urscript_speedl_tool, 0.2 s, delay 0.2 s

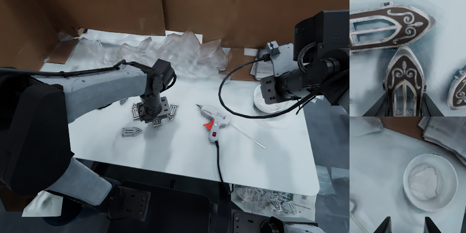R 241 388 266, 10 86 50, 97 -19 13, 31. L -117 527 258, -9 99 5, 96 7 27, 31. Camera 556, -8 89 45, 100 9 0

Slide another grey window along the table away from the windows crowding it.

speedl(in_tool([0.000, 0.000, 0.000, 0.00, 0.00, 0.00]), a=5) # right
rq_move(172) # right
speedl(in_tool([-0.036, -0.016, 0.015, -0.03, -0.11, 0.01]), a=5) # left
rq_move(203) # left
